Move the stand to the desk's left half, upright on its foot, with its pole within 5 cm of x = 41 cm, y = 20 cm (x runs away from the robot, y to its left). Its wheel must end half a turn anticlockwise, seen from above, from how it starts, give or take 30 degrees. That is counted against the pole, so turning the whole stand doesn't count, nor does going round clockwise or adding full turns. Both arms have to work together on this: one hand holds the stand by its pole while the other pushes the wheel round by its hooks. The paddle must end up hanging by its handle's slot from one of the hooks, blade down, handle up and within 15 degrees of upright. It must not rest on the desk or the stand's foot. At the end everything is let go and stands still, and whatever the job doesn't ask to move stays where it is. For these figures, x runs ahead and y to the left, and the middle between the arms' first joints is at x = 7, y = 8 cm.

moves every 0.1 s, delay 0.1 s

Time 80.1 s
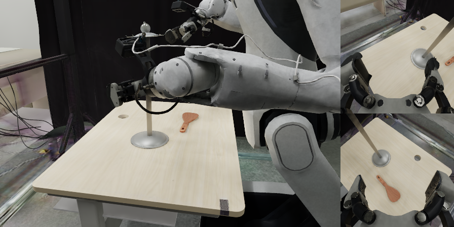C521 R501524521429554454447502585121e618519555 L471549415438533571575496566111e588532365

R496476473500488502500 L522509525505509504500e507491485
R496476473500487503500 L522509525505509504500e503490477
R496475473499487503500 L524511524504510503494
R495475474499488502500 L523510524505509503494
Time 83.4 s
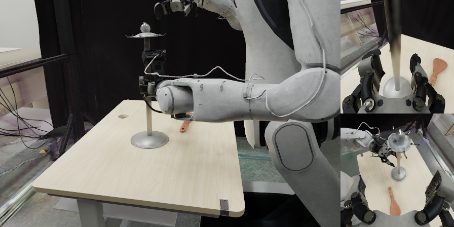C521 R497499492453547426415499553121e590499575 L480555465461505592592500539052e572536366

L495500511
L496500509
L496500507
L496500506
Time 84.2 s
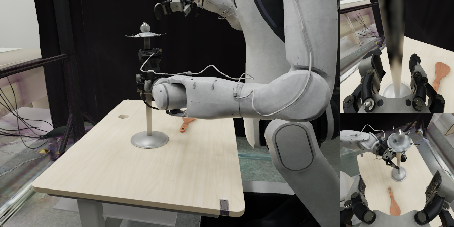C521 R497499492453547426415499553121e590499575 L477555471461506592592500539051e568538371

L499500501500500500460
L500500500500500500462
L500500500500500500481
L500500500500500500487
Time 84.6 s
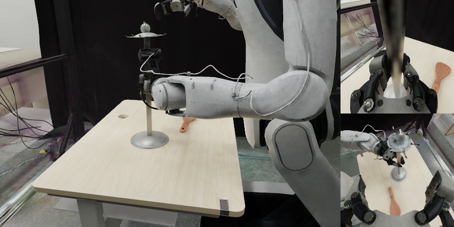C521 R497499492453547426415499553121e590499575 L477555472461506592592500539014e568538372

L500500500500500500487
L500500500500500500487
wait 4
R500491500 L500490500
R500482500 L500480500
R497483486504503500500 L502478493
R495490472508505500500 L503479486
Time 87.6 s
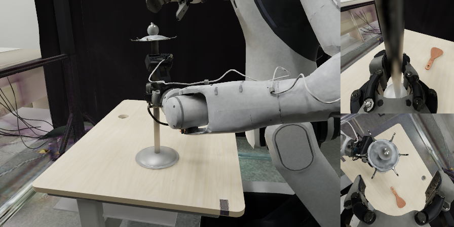C521 R491500444440573469433475570121e524469540 L485555439461507592592500539014e577526347

R499503495501501500500e501477497
R496500498502502501500 L499499500
R498501496 L499500500
R499502496501500500500 L499501501e496498496
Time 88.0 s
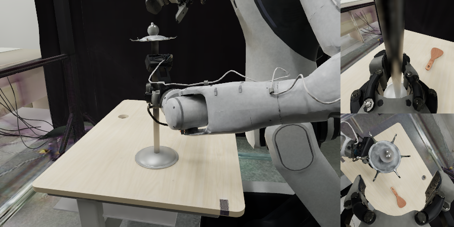C521 R491501442440574470434474570121e524463538 L485555439461506592592501539014e577526347

R499501497e501486497 Le497498496
Re502487499
R498498501
hold
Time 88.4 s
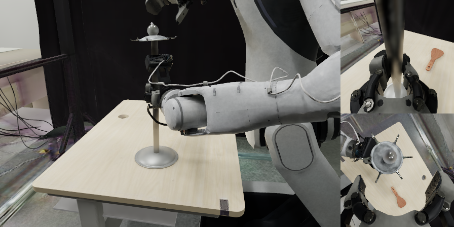C521 R491502441440574471433473570121e523461537 L485555439461505592592501539014e576525346

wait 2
R493511494
R487523487500501501500 L500500500
R492523489
R497523493
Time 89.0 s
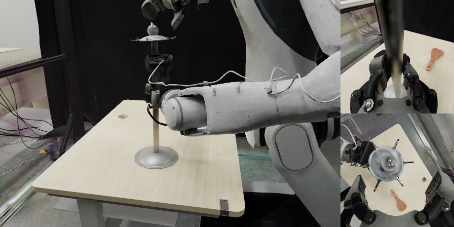C521 R487507438439574471434473570121e522463535 L485555440461505592592501539014e576525346

R497525495
R502519505500497498500
R506508515500495498500
R503502520499494499500
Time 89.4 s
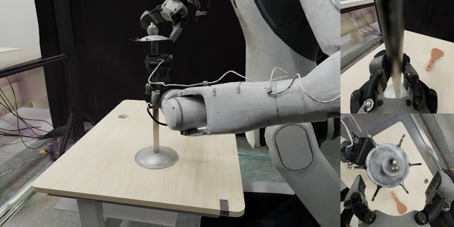C521 R487514439440574470432473568121e522467536 L485555439461505592592501539014e576525346

R500502520499494499500
R494502521499495499500
R490503520499494499500
R485503518499494499500
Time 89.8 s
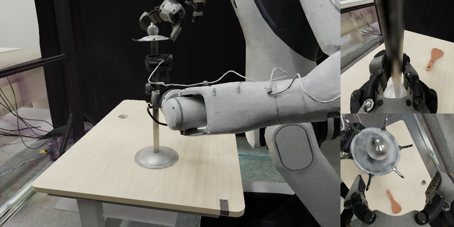C521 R485514447443574464426473562121e528470547 L485555440461506592592501539014e576525346

R481503516499495499500
R477503512499495499500
R475503509499495499500
R473503504499495499500
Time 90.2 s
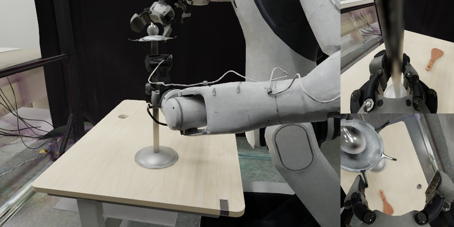C521 R478515452448574458420474554121e532473553 L485555440461506592592501539014e576525346

R473503500499495498500e496511495
R474503493499495498500e492511489
R475503489499495499500
R477502484499494500500
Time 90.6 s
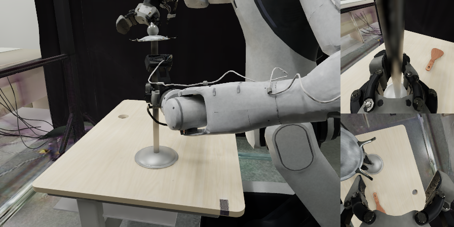C521 R467516451453575453415476547121e530476551 L485555440461506592592501539014e576525346

R479502481499494499500
R484502477500494499500
R487501475500494499500
R491501473500493499500
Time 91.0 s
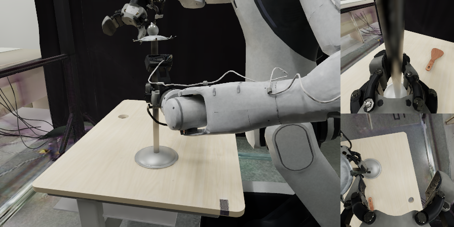C521 R459517443458575449411477540121e526476543 L485555440461506592592501539014e576525346

R491500474499494499500e489506475
R499489493499497499500e497503493
R507478512
R506481513
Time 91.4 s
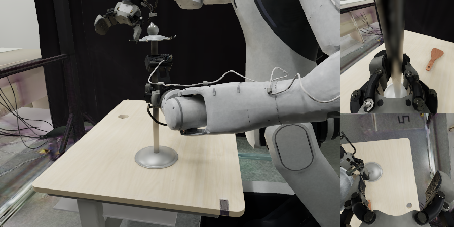C521 R458515437463575446408479534121e523477537 L485555440461506592592501539014e576525346

R511482512499501499500 L500500500500500500520
R519483514498502497500 L500500500500500500520
R518480515497502498500 L500500500500500500516
R511489508
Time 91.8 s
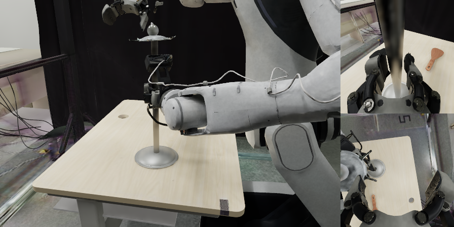C521 R463507443463575445409482536121e526475543 L485556440461506592592501539031e576525346

R509491506499501499500 L500499500500500500522
R511491507498501498500 L500499500500500500521
R511490507498501498500e505504508 L500500500500500500513
R509493506
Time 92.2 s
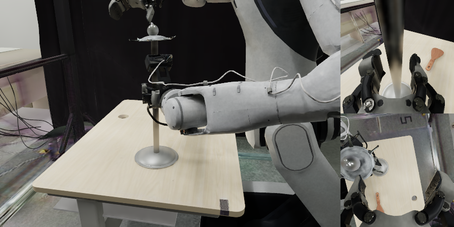C521 R467503446464575444409485538121e528474547 L485555440461506592592501539052e576525346

R508495503499501498500
R506496504
R505496503499500499500
R505496503
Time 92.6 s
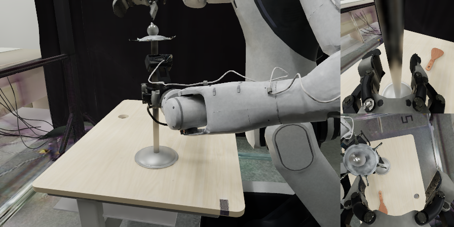C521 R470501448465575444409487540121e529475549 L485555440461506592592501539053e576525346

R505496503499501500500
R505497503
R505497502499500499500
R503498501
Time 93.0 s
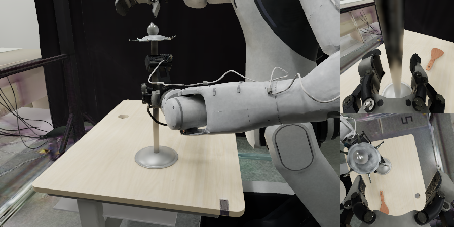C521 R471500449465574443409488541121e530475551 L485556439461506592592501539053e576525346

hold
hold
hold
R505505514504499497494 L504500490500500500514
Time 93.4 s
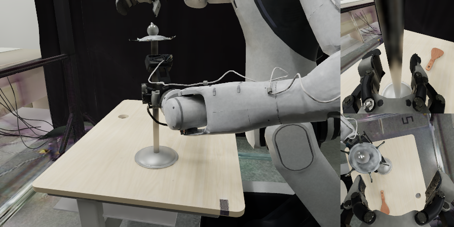C521 R472500449465574443409489541121e531475551 L485556440461506592592501539053e576525346

R509511527507497495495 L509500479500500500514
R509511532508497494500 L511500475500500500508
R511517529507498495494 L513500472500500500519
R511521526506498496494 L514500469500500500518
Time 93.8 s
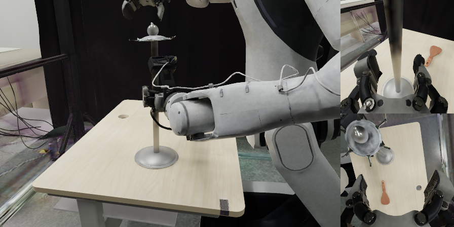C521 R476504459473581448407492536115e533474555 L488555432461505592592501539070e579521342

R514525525507497495500 L515501468499500500511
R509516515504499496500e507493508 L509501481
R509517513503499497495e508493508 L509501481499500500518
R511522518505498498495 L512499473500500500518e504479484
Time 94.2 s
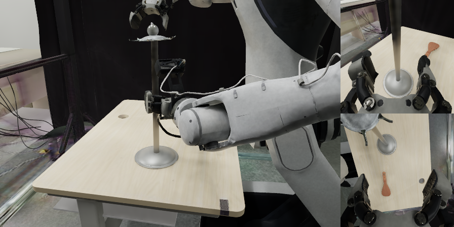C521 R480512467479586454406495533110e537474559 L493555421461505592592501539087e582514336

R514528520506498497500 L515501467499500500511e504475482
R509519512504499498500 L510503480
R510520511503499498494 L504503493
R513526514504499497494e509499508
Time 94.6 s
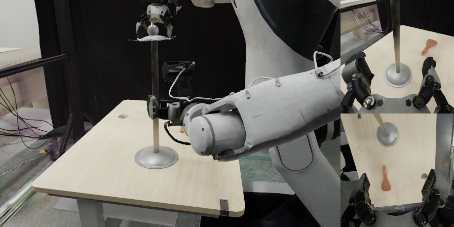C521 R484520473482589459405495530105e541474562 L497556412460506592592501540101e584508331

R516532517505499496500e510500508
R509518511504499499500
R509519509503499499495
R512526511504499498495
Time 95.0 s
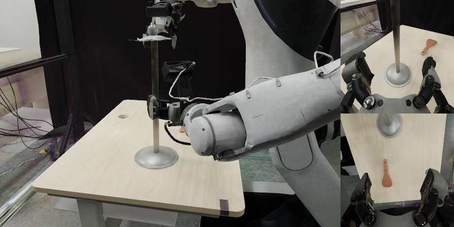C521 R489529478486592464404496529100e544475565 L497556412460506592592501540101e584507331

R516533514504499497500
R510520508502499498500 Le496497497
R511521508503499498494 Le495497497
R512527511504499498495
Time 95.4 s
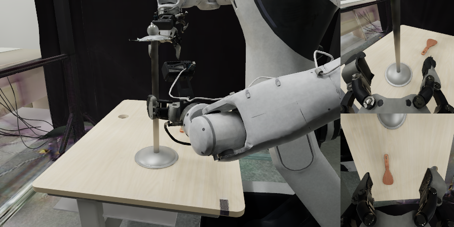C521 R493539483488594468404498527095e547478567 L497556412460506592592502540101e583507331

R517534512504499497500
R511521507
R511521507502499498494
R512527509504499499494e503504502
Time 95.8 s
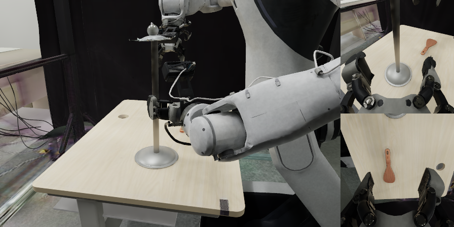C521 R498549487491596472403498526091e549481568 L497556412461506592592501539101e583507331

R517534511504499497500e504506502
R511521506502499498500
R510522507503500498495
R511528508504500499495
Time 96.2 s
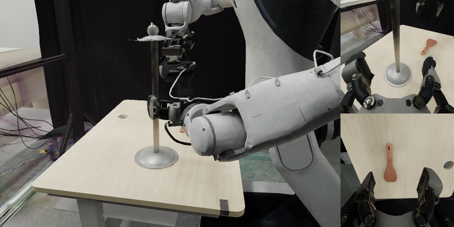C521 R502559490493597477403499525085e550483568 L497556412461506592592501539101e583507330

R516535509504499498500
R511522506
R511522506503500498494
R511528508504500499494
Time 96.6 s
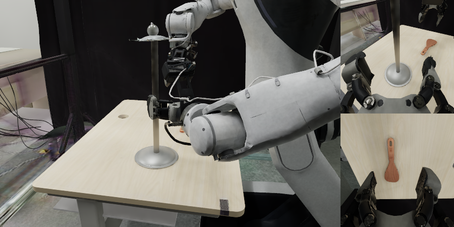C521 R506569493495598482403499524081e551486568 L497556412461506592592501539101e583507330

R516535508504500498500
R510522504503500498500
R510522504503500498495e501515497
R510529506504500499495e502518496
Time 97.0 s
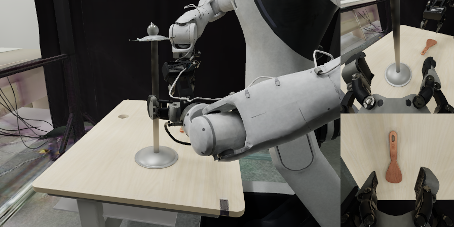C521 R511579496496599487403500524075e551490568 L497556412461506592592501539101e583507330

R514534507505500498500
R510523503503500499500
R507518501503500499494
R505518502504500499494
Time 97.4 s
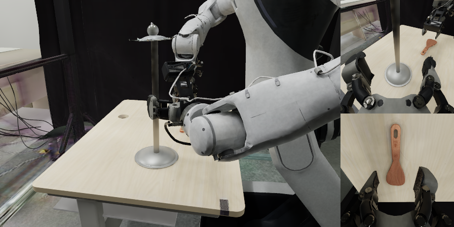C521 R514589498497600492403499524071e551495566 L497556412461506592592501539101e583507330

R505518502504500499500
R505515502503500500500
R504512501503500500500
R503510501
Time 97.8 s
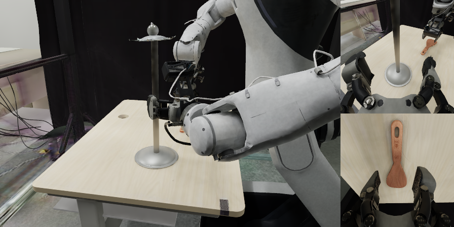C521 R516595499498600497403499525066e549498564 L497556412461506592592501539101e583507330

R502508501502500499500
R502507501
R502507500
R502507500502500500500
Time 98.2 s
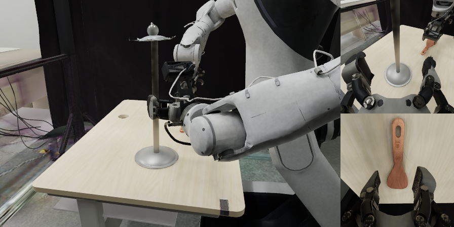C521 R516598500499600499403499525066e549499562 L497556412461506592592501539101e583507330

R502507500
R502505500
R501503501
hold
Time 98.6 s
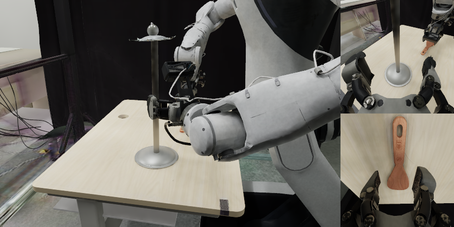C521 R517600500499600501403499525066e548500562 L497556412461506592592501539101e583507330

hold
hold
R499510499500501500489
R499517499500501500489
R500517499500500500493
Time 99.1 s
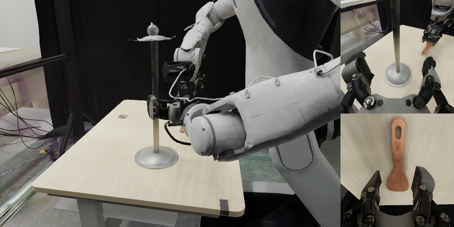C521 R517602500498600501403498526059e548501561 L497556412461506592592501539101e583507330

R500514499
R500512499
R500510499
R500507499
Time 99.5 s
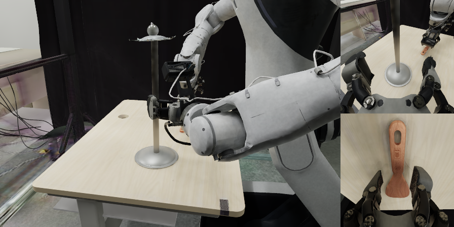C521 R516608500498600501403498526056e547503559 L497556412461506592592501539101e583507330

R500506499
R500506499
R501506499
R501506499500501500500
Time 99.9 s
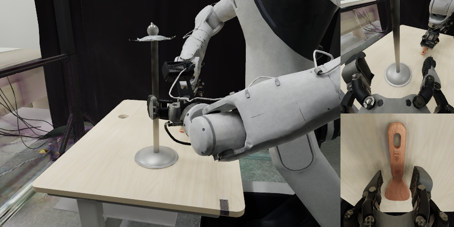C521 R516610499498600501403498526056e547505558 L497556412461506592592501539101e583507330

R500504499
R500502499500500500460
R500501499500500500460
R500500500500500500460
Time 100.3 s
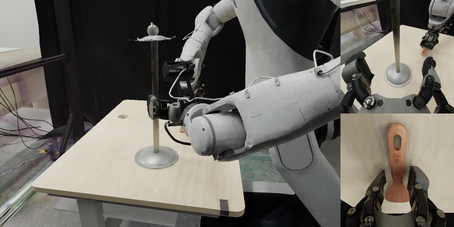C521 R516611499498600501404498527034e547505557 L497556412461506592592501539101e583507330

R500500500500500500475
R500500500500500500478
R500500500500500500478
R500500500500500500478
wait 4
R500485499495500501490
R499470499490499502490
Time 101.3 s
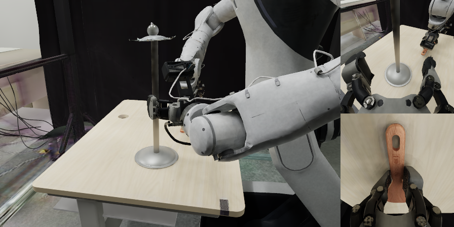C521 R517611499498600500404499526023e548504559 L497556412461506592592501539101e583507330

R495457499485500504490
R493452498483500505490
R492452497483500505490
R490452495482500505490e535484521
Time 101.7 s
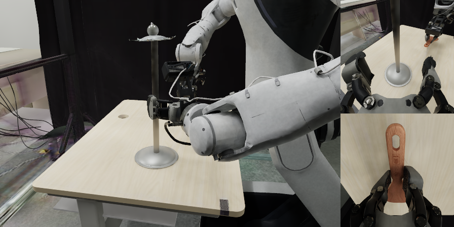C521 R516595498494597478403500525023e558496569 L497556412461506592592501539101e583507330

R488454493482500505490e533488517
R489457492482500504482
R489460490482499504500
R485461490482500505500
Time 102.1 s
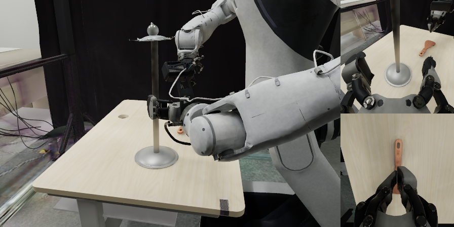C521 R512577494489588453403501524000e569491575 L497556412461506592592501539101e583507330

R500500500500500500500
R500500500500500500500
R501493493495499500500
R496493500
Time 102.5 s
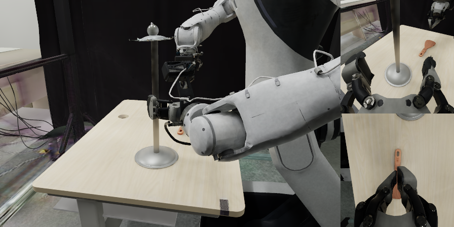C521 R511572491488583445403501523000e571489576 L497556412461506592592501539101e583507330

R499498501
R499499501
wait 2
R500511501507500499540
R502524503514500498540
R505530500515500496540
